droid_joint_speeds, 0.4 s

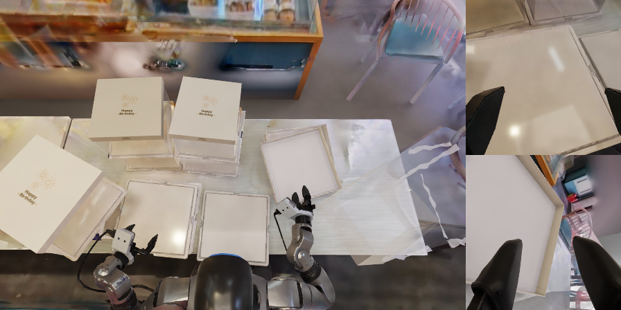R joints -4 -46 0 -52 -31 59 29, 302 -240 188, 95 -8 -30, 22 -50 84, 40. L joints 17 39 72 -47 -19 75 -78, 165 274 191, 76 -34 -56, -36 -93 7, 82. Camera 59 -10 1056, 40 0 -92, 0 -100 0

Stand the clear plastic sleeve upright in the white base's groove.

[-0.56, -0.30, -1.02, 0.69, 0.49, 0.54, 0.77, 0.50, 0.00, 0.00, 0.00, 0.00, 0.00, 0.00, 0.00, 0.00]
